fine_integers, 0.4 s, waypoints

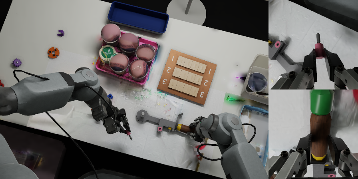R 327 -131 19, 0 27 -96, -100 5 1, 28. L 256 100 66, -26 -53 -81, -60 75 -30, 13. Camera 142 42 1317, 22 6 -97, 26 -97 0
32670,-13104,1937,-20281,21276,2843,2779,25643,9957,6557,7632,-25314,6329,1312

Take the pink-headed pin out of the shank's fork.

33181,-13665,1926,-20227,21337,2589,0,25673,12642,2472,10476,-22628,3940,0
